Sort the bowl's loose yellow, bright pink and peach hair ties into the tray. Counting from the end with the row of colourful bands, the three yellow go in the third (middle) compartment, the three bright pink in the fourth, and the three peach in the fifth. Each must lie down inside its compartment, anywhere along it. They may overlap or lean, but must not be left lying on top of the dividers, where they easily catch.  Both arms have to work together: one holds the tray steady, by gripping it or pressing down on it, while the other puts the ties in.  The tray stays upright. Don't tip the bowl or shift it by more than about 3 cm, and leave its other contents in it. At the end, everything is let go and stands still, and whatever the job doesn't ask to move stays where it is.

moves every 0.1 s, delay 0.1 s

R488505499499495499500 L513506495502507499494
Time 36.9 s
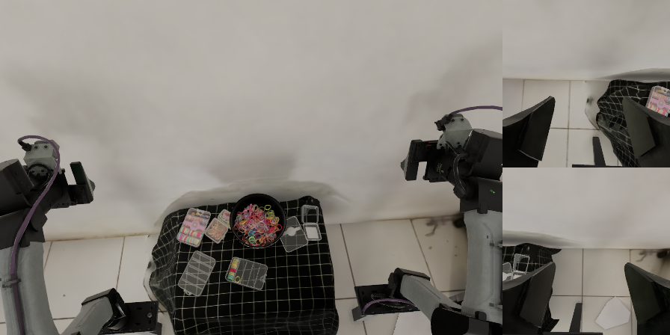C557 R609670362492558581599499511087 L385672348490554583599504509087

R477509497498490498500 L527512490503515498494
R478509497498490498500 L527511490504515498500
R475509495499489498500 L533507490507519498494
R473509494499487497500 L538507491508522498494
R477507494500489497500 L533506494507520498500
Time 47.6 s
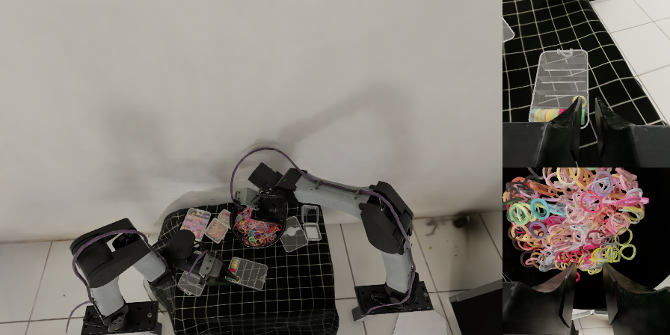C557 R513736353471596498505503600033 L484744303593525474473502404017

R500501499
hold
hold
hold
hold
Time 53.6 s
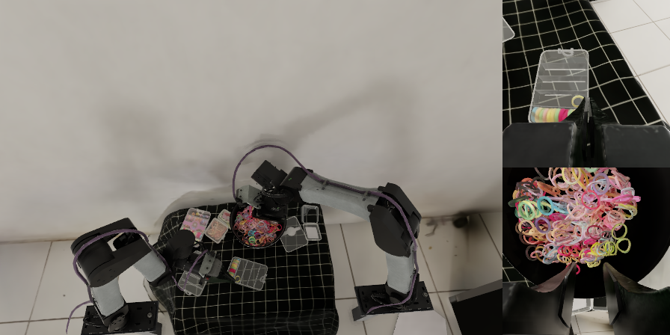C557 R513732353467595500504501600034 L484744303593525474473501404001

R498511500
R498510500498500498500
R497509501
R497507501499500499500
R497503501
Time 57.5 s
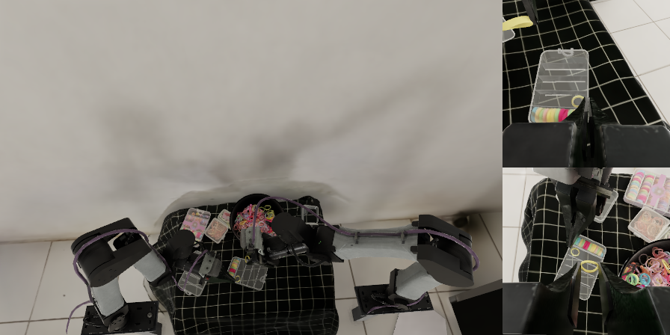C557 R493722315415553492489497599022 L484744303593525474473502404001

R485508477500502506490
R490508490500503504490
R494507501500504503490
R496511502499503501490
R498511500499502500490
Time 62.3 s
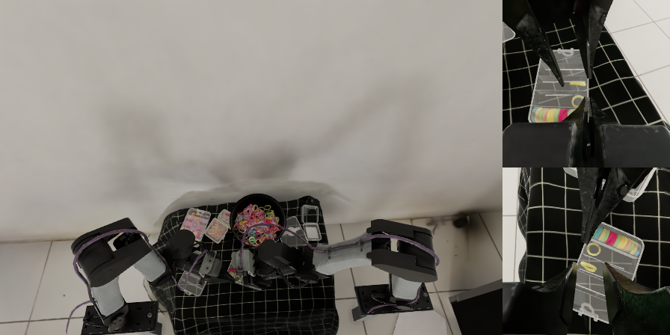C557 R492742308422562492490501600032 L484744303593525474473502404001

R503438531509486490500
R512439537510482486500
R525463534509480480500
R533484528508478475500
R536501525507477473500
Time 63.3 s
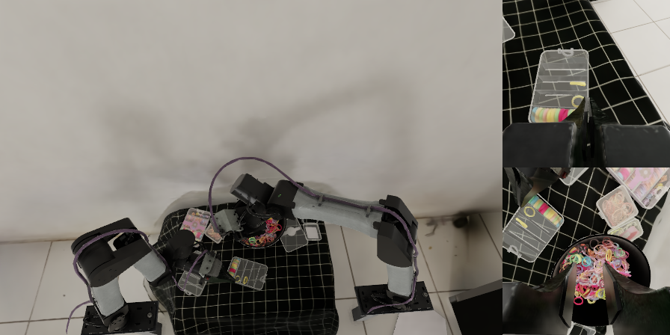C557 R491717338451586490456486589032 L484744303593524474473502404001

R534515529505479475500
R535518531506479474500
R536525530506481475500
R536528526505483476500
R535527521503486479500
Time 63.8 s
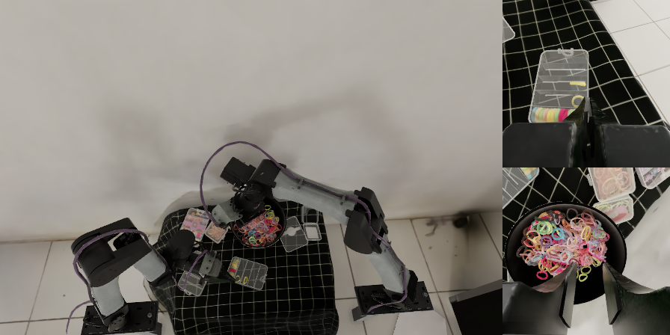C557 R494723353475597492434489574032 L484744303593524474473502404001

R528518514501489484500
R525514512501491486500
R522512510501492488500
R520513509500493488500
R521515507499494489500
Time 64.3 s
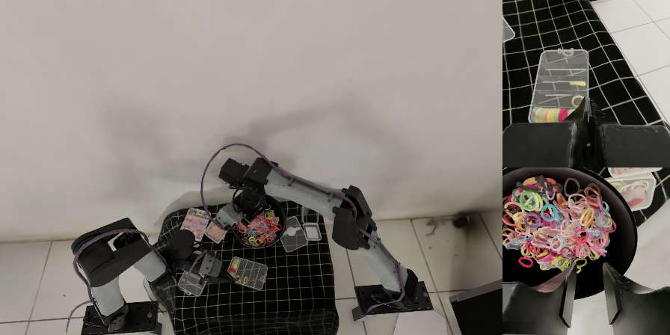C557 R496728358486599496426493566032 L484744303593524474473502404001

R521514507499495489500
R521512506499495490500
R521512505498495490500
R520512505498496490500
R519511505498496490500
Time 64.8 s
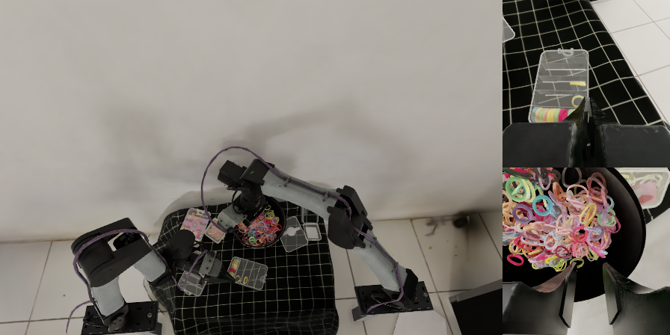C557 R497732360491600498422494563032 L484744303593524474473502404001

R519508503498497491500
R519505501497498492500
R519504500496499493500
R518504499496499493500
R518504499496499493500
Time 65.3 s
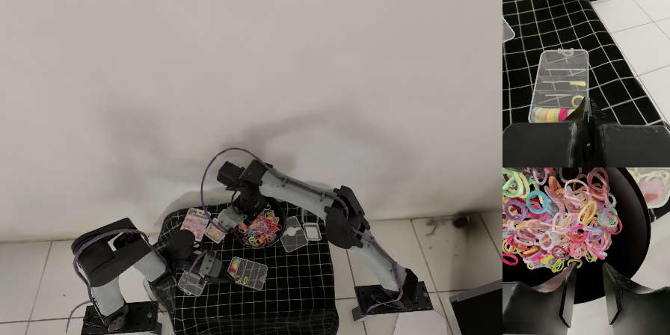C557 R498733361494600499421496561032 L484744303593524474473502404001

R516503499496499494500
R512503498497499495500
R507501497498500497500
R503501497
hold
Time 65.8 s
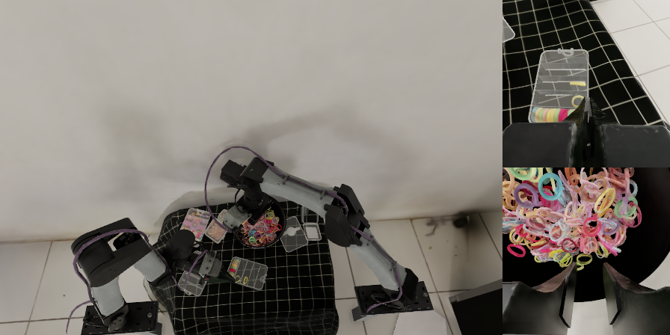C557 R502734361499600496421502561032 L484744303593524474473502404001

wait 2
R500503499
R501506499499500499500
R502509498
R503511498499500498500
R503514498
R503513498499500498500
R502512499
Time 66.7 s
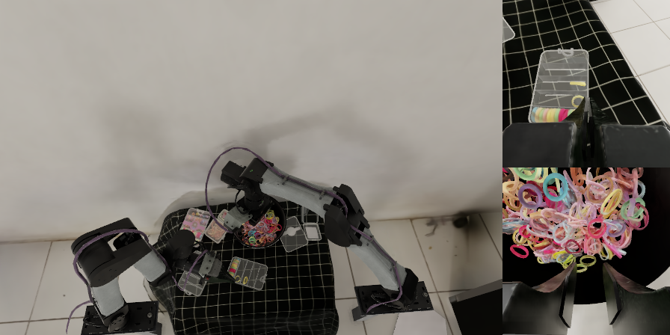C557 R503736360501600494421504561032 L484744303593524474473502404001

R500509500
R499508500
R499508501
R499508500
R499507501
R498505501
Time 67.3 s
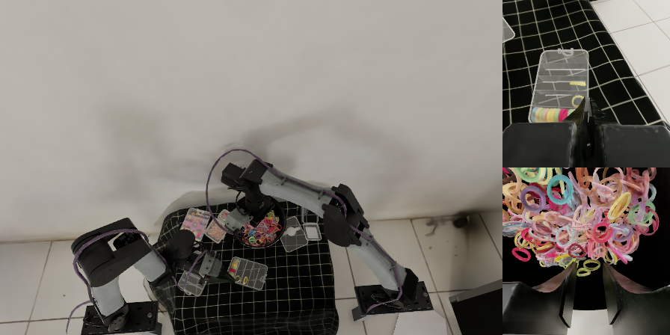C557 R504737360503600494421506561032 L484744303593524474473502404001

R497502502
R497502501
R497501501
R497501500
R498500500
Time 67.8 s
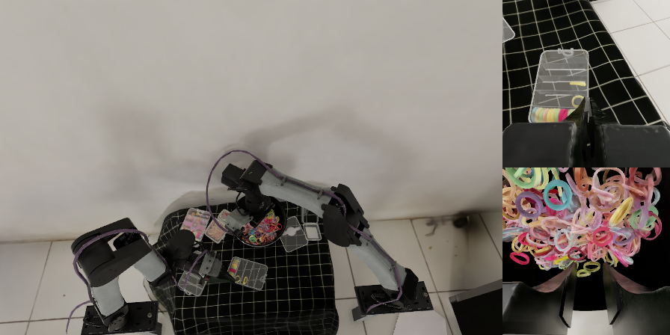C557 R504738361503600495421505561032 L484744303593524474473502404001

hold
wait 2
R499500499499500500477
R499500500499500500477
R501500498499500500486
R501500498499500499491
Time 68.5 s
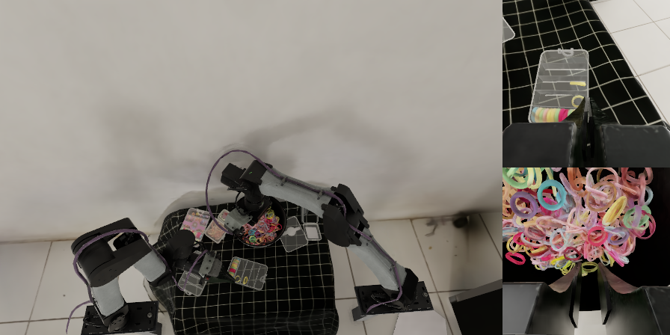C557 R503738361501600496421504561019 L484744303593524474473502404001

R501500498498500499491
R501500498498500499491
R499485499501500503490
R498470500503500506490
R496463494502507510490
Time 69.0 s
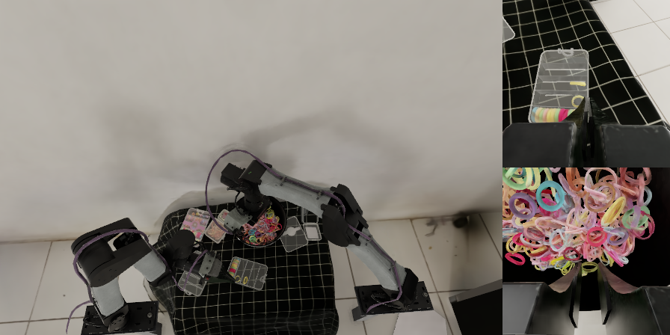C557 R503738361502600495421504561019 L484744303593524474473502404001

R494457488501514513490
R491451483500521517490
R487448482500525519490
R482449475500526521490
R479453466500527521490
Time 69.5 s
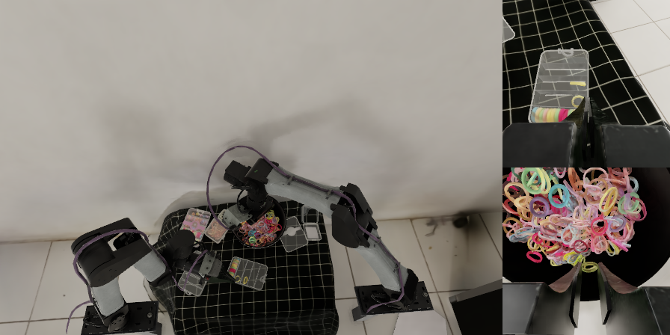C557 R503730357492599494435499576019 L484744303593524474473502404001

R478460465500527521490
R478464471500527522490
R479467478500528523490
R479467483500529523490
R477467482500529524490
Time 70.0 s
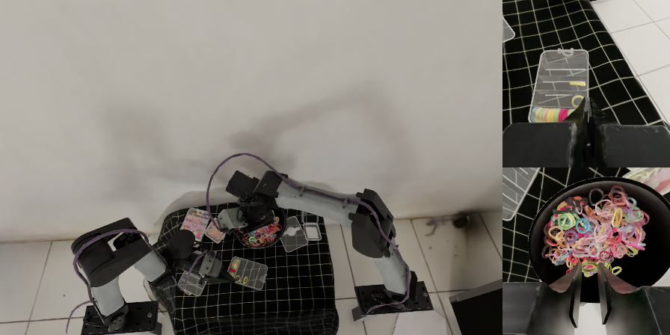C557 R502728345480598496458496591019 L484744303593524474473502404001

R475466480501528525490
R475466478501528525490
R475465479502529525490
R474465481502530525490
R475466482503530525490
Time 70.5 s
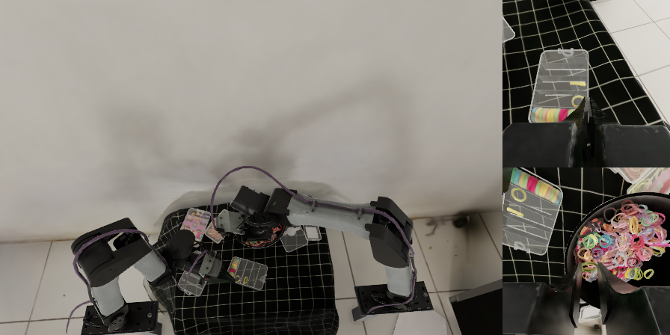C557 R500727333464593501492496600019 L484744303593525474473502404001

R476466484503531525490
R477465485503531525490
R477464487503532526490
R478464489503532526490
R479464491503532527490
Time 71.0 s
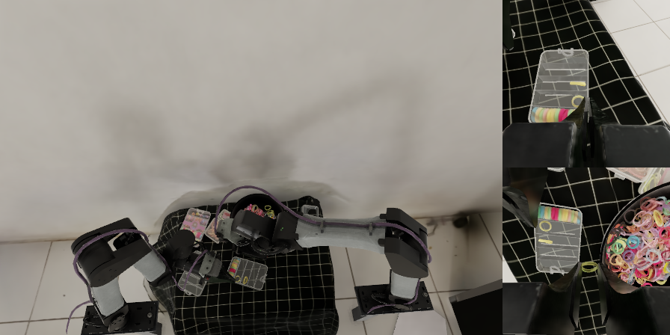C557 R497728323455588513523497597019 L484744303593525474473502404001

R479464492502532527490
R480464495502532527490
R481463496502532528490
R484475503503526525490
R487486508503520522490
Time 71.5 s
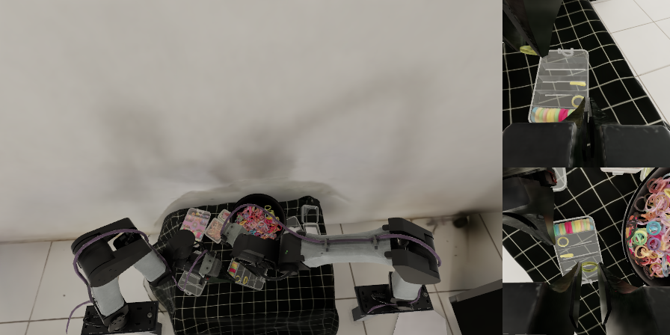C557 R495729316450582527549501587019 L484744303593525474473502404001

R488495511503514516490
R488496510504510512490
R486497509504507509490
R489502508504506506490
R492503507503505504490
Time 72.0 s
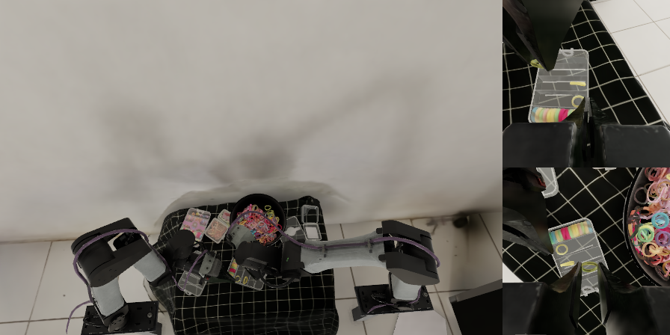C557 R496736317450580532558504581019 L484744303593525474473502404001

R492497507504505505490
R491493507504505506490
R491491507504505507490
R491492507504504507490
R491493507504504506490
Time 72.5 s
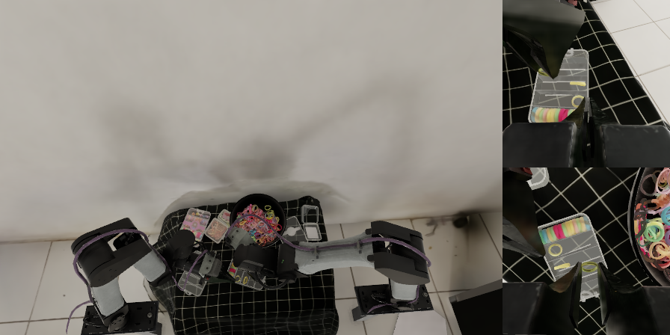C557 R496740316453582532558502581019 L484744303593525474473502404001

R491494507504504506490
R492494506504504506490
R491490507504504507490
R491487507504504507490
R490487507504504508490
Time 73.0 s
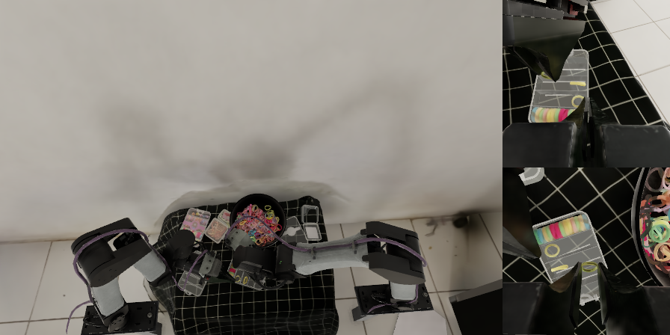C557 R497743316455583532558501581019 L484744303593525474473502404001

R490487507504504508490
R490487506504504508490
R491487507504504507490
R492488506504504506490
R494489504503503505490
R496491502502502504490
R498493500
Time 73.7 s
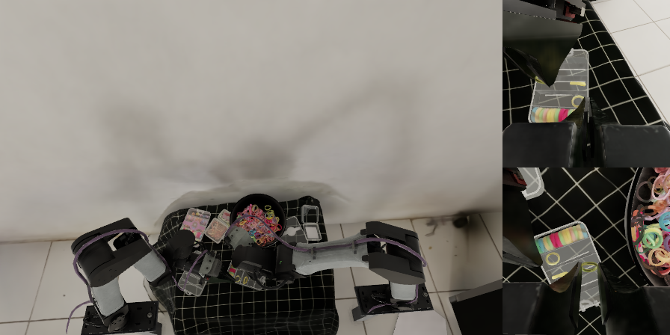C557 R495741318453580536561501579019 L484744303593525474473502404001

R499494498
R499493498
R499493499
R499493499
R499495500
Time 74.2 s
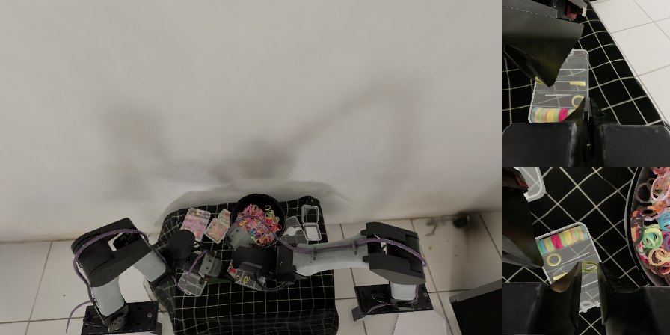C557 R494740318451579537562501579019 L484744303593525474473502404001

R500498499
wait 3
R500505500499499498490
R500509499
R501510499499499497490
R501512499499499496490
R501512499499499496514
R501512499499499497512
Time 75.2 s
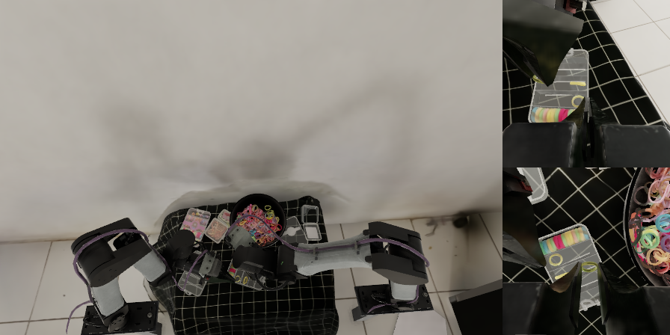C557 R494740318451579537562502579020 L484744303593525474473502404001

R501512499499499496509
R501512499499499496500
R501512499499499496500
R501512499499499496500
R499502500500499499500
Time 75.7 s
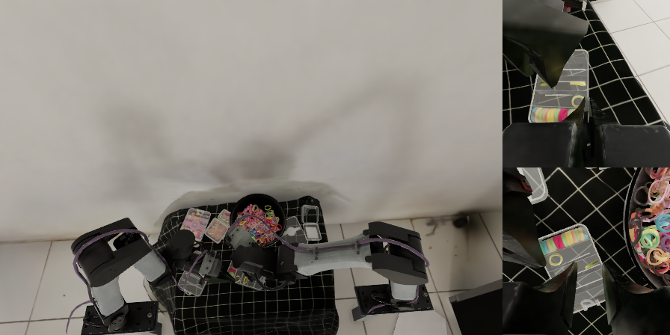C557 R494740318451579537562501579031 L484744303593525474473502404001

R496489500500499503500
R501464503500495501500
R507442506501491499500
R513427517501487497500
R519423527501484496500
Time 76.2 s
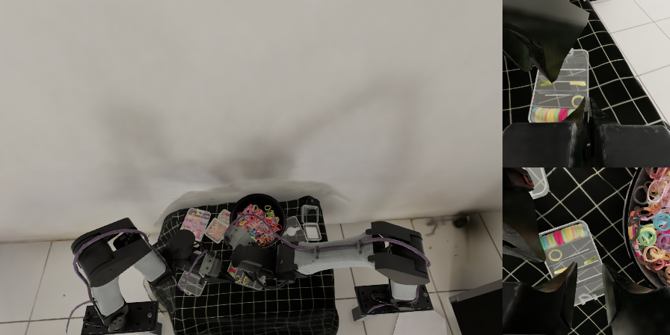C557 R495735318452580535558500581031 L484744303593525474473502404001

R522447529501481491500
R524474521501476486500
R522492511500472482500
R519496509500470482500
R516496514500471484500
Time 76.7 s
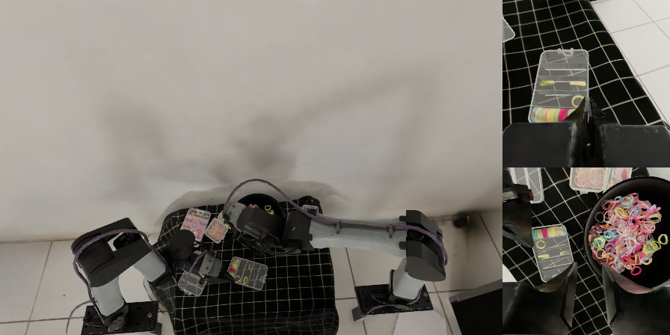C557 R499717329451583528540493591031 L484744303593525474473502404001

R516500517500471484500
R518505518500471483500
R518506519500471483500
R517505519499470483500
R517505519499471483500
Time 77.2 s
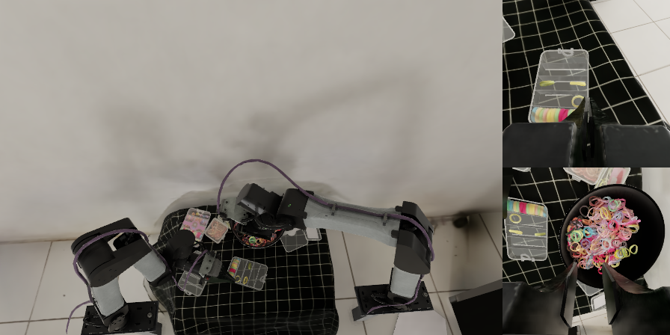C557 R501715339459590517510486598031 L484744303593525474473502404001

R518506518499471484500
R519507516498471484500
R519509515498471483500
R518509515498471483500
R518510513497471483500
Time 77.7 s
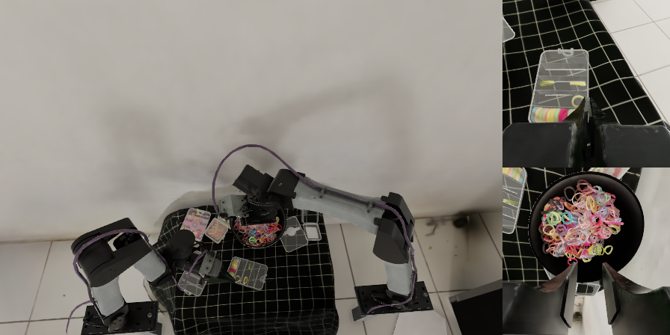C557 R503716350472595510474483595031 L484744303593525474473502404001

R519511512497471483500
R520517516497472483500
R521523520497473483500
R519520515496480486500
R516522512496481487500
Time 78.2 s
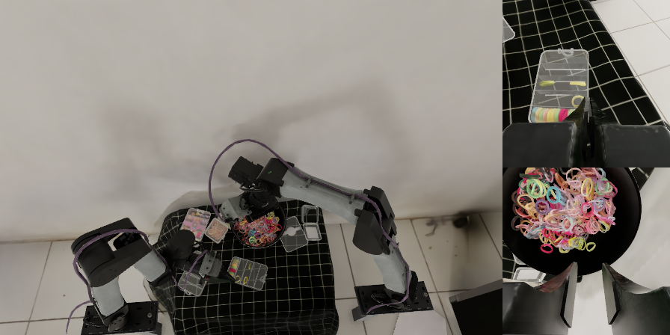C557 R504720357484599505446487583031 L484744303593525474473502404001

R513521508497482488500
R511521507498483488500
R512517505497487490500
R513515505498489490500
R514512505498491491500
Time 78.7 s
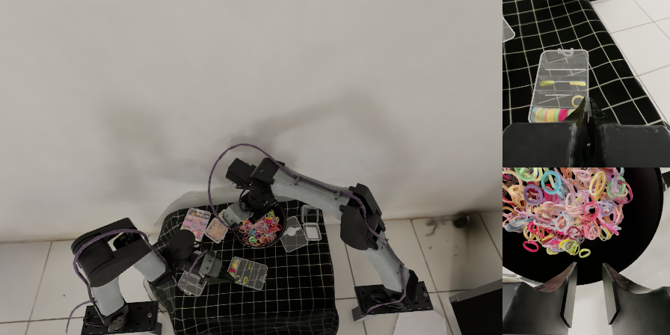C557 R504728360492600502430493571031 L484744303593525474473502404001

R514512506498492491500
R514513505498493491500
R514513505498493491500
R515512505498493491500
R514512505498493491500
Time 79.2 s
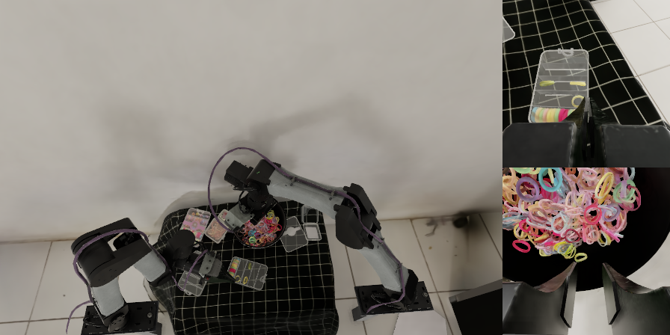C557 R504731361496600503424495565031 L484744303593525474473502404001

R514510505497495492500
R515507503497497493500
R516505502497498493500
R516504501497499493500
R516504500497499494500
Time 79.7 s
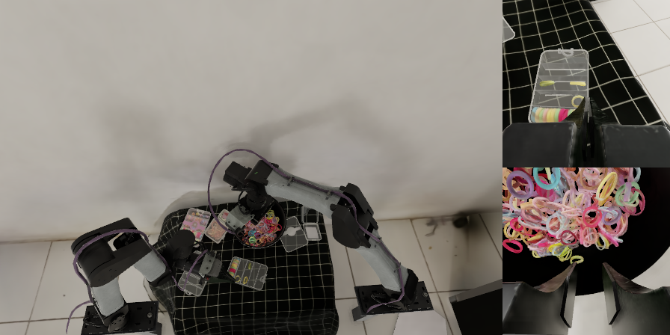C557 R503733363497600504421496561031 L484744303593525474473502404001

R516504500497500494500
R514504499497500494500
R511504498497500495500
R506503497498500497500
R502501498
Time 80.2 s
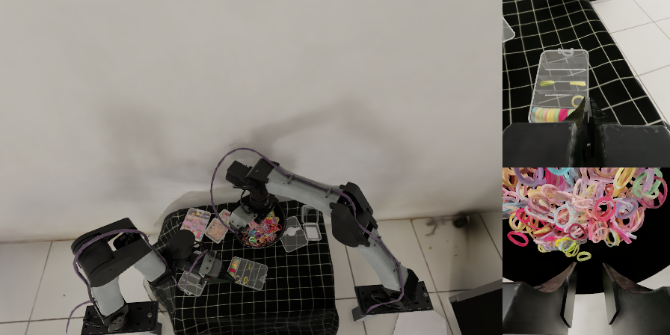C557 R507734363502600502421501561031 L484744303593525474473502404001

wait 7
R500502499500500500500
R500505499499500499500
R501508499
R502510498499500498500
R502513497
R503514497498500497500
R502513498
R501511499
R500509499
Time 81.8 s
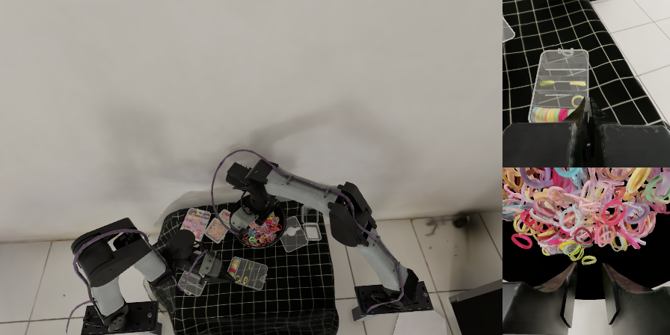C557 R508736362505600500421504561031 L484744303593525474473502404001

R500507499
R500506499
R500506499
R500504499
R499502500
